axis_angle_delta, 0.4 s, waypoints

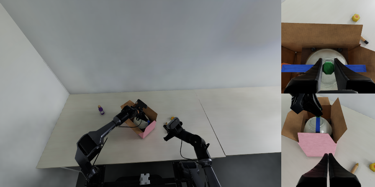R 227 -183 256, 61 50 -61, 64 -77 1, 0. L 350 -34 220, 37 -41 -83, -73 -69 1, 20. Camera -76 10 987, 64 -4 -77, -4 -100 2

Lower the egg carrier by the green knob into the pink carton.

right position: 0.0 0.0 0.0
left position: 0.6 -0.6 -4.4; rotation: -0.71 -0.70 0.09 5.4; gripper: 0.0
